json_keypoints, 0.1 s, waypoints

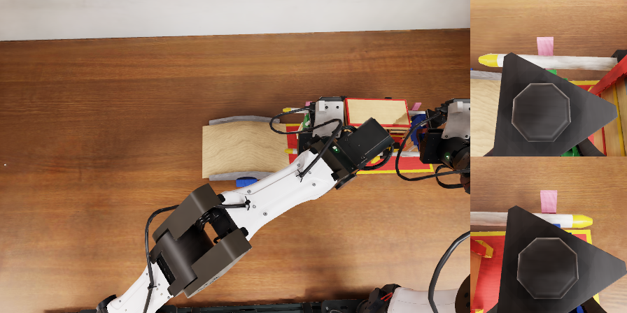R 373 -413 115, 71 -2 -71, -3 -100 1, 30. L 381 -157 120, 71 0 -70, -1 -100 0, 30. Camera 66 30 793, 36 -1 -93, -3 -100 0
{"right": {"points": [288.1, -410.5, 200.2, 373.4, -388.0, 115.2, 372.1, -438.2, 115.4]}, "left": {"points": [295.9, -156.9, 204.3, 381.3, -182.4, 120.2, 381.5, -132.5, 120.1]}}

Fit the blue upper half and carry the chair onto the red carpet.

{"right": {"points": [293.0, -422.3, 203.5, 378.6, -413.3, 119.3, 378.3, -433.3, 119.3]}, "left": {"points": [294.0, -165.6, 202.6, 379.2, -175.4, 118.1, 379.2, -155.4, 118.2]}}
